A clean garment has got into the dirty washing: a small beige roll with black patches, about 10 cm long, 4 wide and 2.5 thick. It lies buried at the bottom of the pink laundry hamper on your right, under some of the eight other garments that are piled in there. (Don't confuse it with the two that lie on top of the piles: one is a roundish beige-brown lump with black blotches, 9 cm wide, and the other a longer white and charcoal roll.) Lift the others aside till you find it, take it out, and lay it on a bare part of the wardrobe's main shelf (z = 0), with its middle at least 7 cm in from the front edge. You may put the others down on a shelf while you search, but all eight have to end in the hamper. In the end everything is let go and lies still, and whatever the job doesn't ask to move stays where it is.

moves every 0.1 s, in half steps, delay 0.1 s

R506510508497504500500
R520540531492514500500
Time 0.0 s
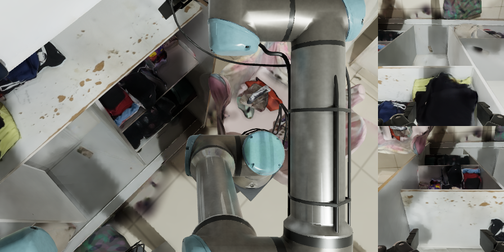C573 R494646373468587536428502431088 L381652262466589530430498428087

R545588561483532501500
R575646591475552501500
R605704610466572502500
R590676588472560502500
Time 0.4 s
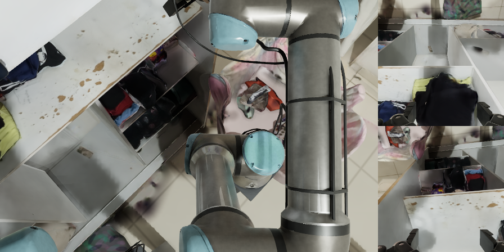C573 R498655380472589535420498440088 L381652262466589530430498428087

R612714584465574501500
R630748568462586501500
R608704548467570500500
R625738528463584499500
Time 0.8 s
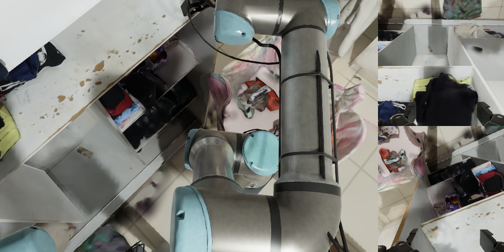C573 R512681391481594529406491468088 L381652262466589530430498428087

R635760499462592498500
R610710491470574497500
R616726464466584496500
R610726437467586495500
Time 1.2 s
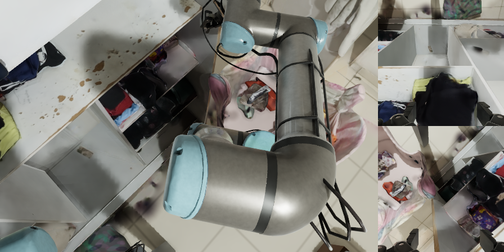C573 R526709393490598519401489503088 L381652262466589530430498428087

R586676443473568494500
R581676425473570494500
R570658415474568493500
R559642413476562494500
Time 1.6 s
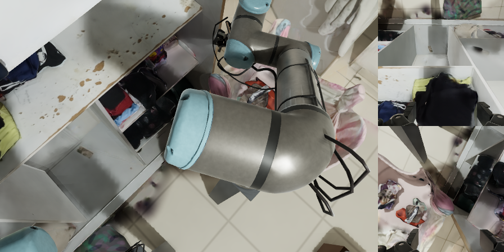C573 R538733386496600509406493535088 L381652262466589530430498428087

R545612425481550494500
R530574446487534496500
R517544466493520499500
R509522481496512499500
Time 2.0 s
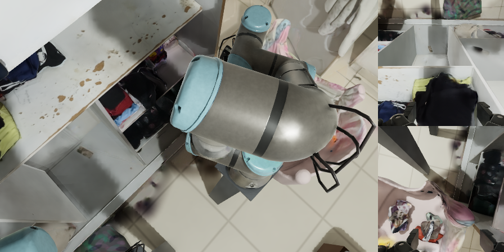C573 R544747377500600501416499555088 L381652262466589530430498428087

R505510491499506499500
R503504497
hold
hold
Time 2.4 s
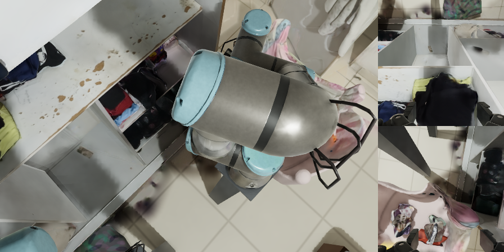C573 R544749375500600500418500558088 L381652262466589530430498428087

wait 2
R502500504
R508502515
R518506534500502500500
R532512558
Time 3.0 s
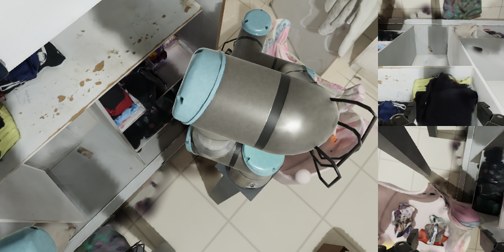C573 R545749376500600500418500558088 L381652262466589530430498428087

R546522581500506500500
R561534603501506501500
R575550623501508501500
R589570638501510501500
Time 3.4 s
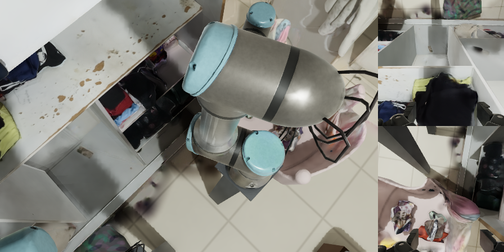C573 R550752384500600500420500559088 L381652262466589530430498428087

R599594650500510500500
R609620657500512500500
R618648659500512500500
R625678654500514500500
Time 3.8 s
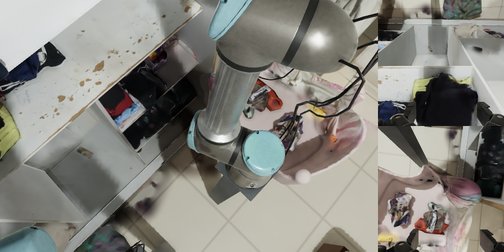C573 R561762402500600500422500563088 L381652262466589530430498428087

R596644615500510500500
R597666605500512500500
R596690597500512500500
R601726591500512500500
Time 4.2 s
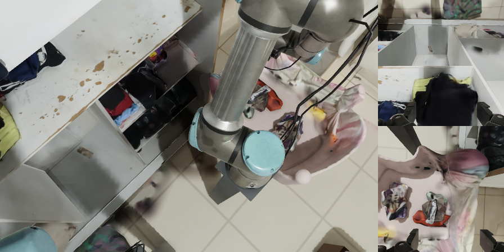C573 R574781418500600500425500566088 L381652262466589530430498428087

R580686566500510500500
R580708555500510500500
R574726540500510500500
R572754527500512500500
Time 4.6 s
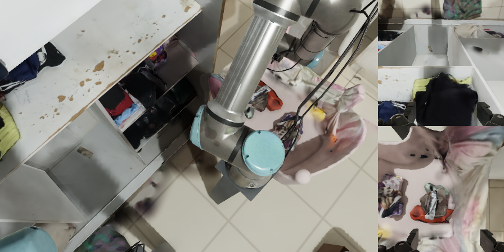C573 R584805427500600500428500570088 L381652262466589530430498428087

R555706517500510500500
R547716502500510500500
R539722486500510500500
R534736474500510500500
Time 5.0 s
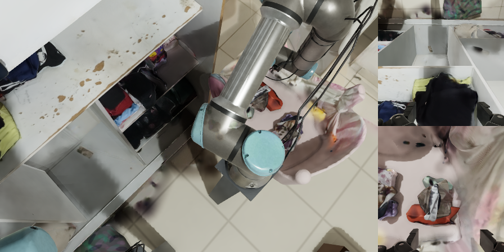C573 R592832430500600500432500573088 L381652262466589530430498428087

R527740460500510500500
R517730451500510500500
R508708446500510500500
R501678448500508500500
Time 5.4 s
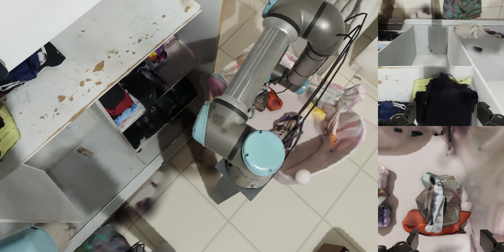C573 R595860426500600500435500576088 L381652262466589530430498428087

R497642452500506500500
R498602463
R497564476
R499536486
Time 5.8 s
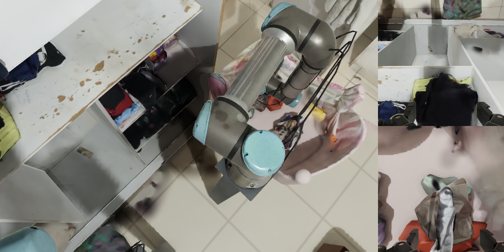C573 R595879420500600499437500578088 L381652262466589530430498428087

R501518493
R500508497
R501504499
hold
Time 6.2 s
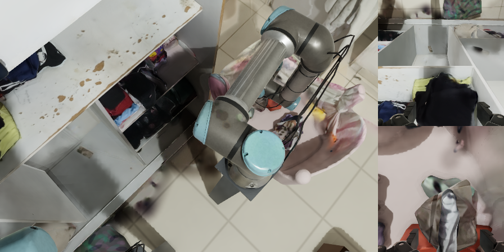C573 R595882419500600499437500578088 L381652262466589530430498428087

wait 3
R512500492
R546500469500498500500
R593500432500496500500
R640502389500492500500
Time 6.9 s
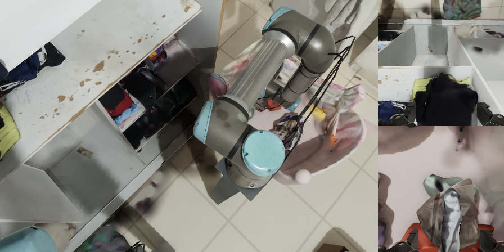C573 R597882417500600500437500578088 L381652262466589530430498428087

R674502344500490500500
R690502311500488500500
R648500343500490500500
R639500332500490500500
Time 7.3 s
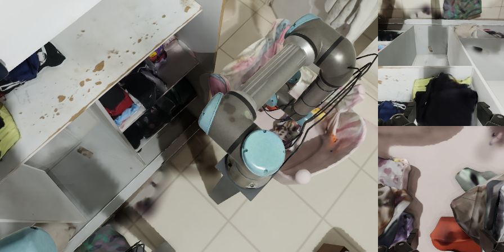C573 R616882402500600500434500575088 L381652262466589530430498428087

R622498330500490500500
R607498335500490500500
R583498362500492500500
R554498403
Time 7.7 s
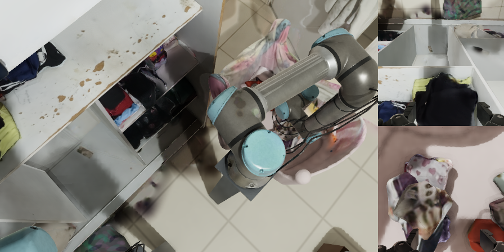C573 R632882382500600500431500572088 L381652262466589530430498428087

R531500442
R514500469
R505500486
R501500493
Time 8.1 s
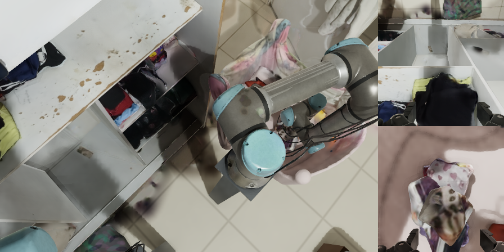C573 R637882373501600500430500571088 L381652262466589530430498428087

hold
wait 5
R499506504500492497500
R498524509495472490500
R497546516490446481500
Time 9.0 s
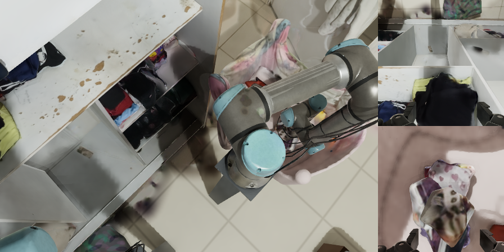C573 R637882372501600500429500570088 L381652262466589530430498428087

R494566524486420471500
R489576528482406466500
R484572526481404464500
R486558522481420470500
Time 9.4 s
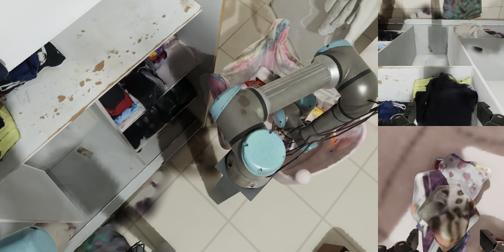C573 R637889374511599497413511547088 L381652262466589530430498428087

R490538515487444478500
R493522510491466486500
R497512506495482493500
R500506503498492496500
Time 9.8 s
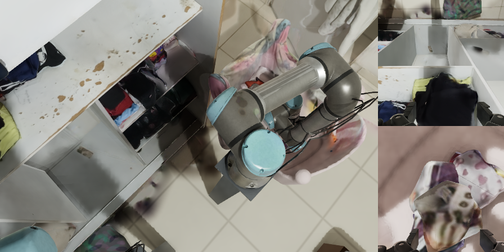C573 R635895376522597495405523522088 L381652262466589530430498428087

hold
hold
hold
hold
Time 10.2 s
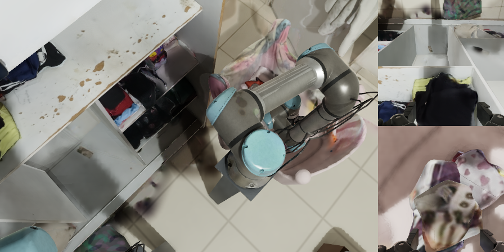C573 R635895377524597495405524519088 L381652262466589530430498428087

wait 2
R503510500
R506522500
R508534497
R511542497
R512546495
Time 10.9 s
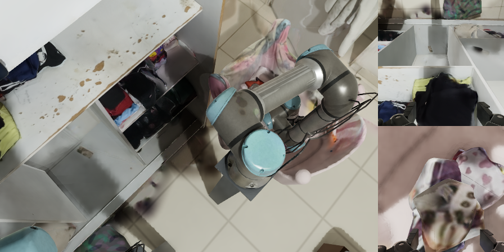C573 R636898377524597496405524519088 L381652262466589530430498428087

R512546495
R511540497
R508530497499500501460
R505520497499500501460
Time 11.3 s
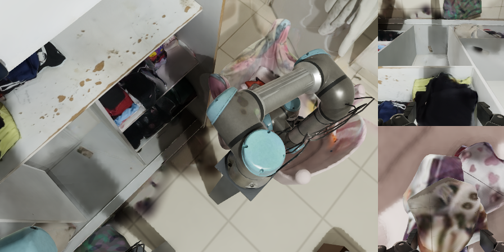C573 R637903376524597496405525519088 L381652262466589530430498428087

R503512497499500501460
R500506497
R500504497500500500460
R500502497500500500460
